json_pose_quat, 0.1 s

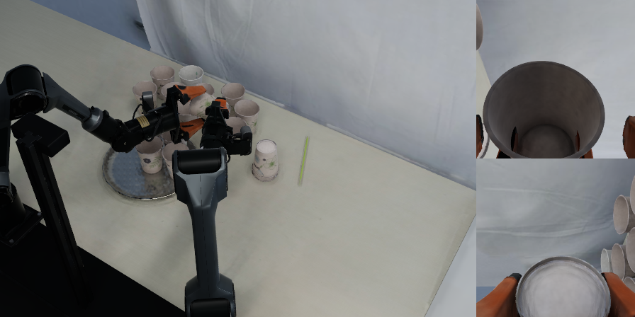R 439 -35 197, 91 41 -3, -4 0 -100, 55. L 419 16 204, 89 -45 -3, 3 0 100, 96. Camera -496 -666 1215, 59 36 -72, 53 -85 0
{"right": {"position": [0.439, -0.035, 0.197], "rotation": [0.587, -0.599, 0.398, -0.373], "gripper": 0.055}, "left": {"position": [0.419, 0.016, 0.204], "rotation": [0.597, 0.607, 0.380, 0.361], "gripper": 0.096}}

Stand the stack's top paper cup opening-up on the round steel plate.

{"right": {"rotation": [0.587, -0.599, 0.397, -0.373], "gripper": 0.049}, "left": {"position": [0.434, 0.009, 0.201], "rotation": [0.593, 0.614, 0.379, 0.357], "gripper": 0.079}}
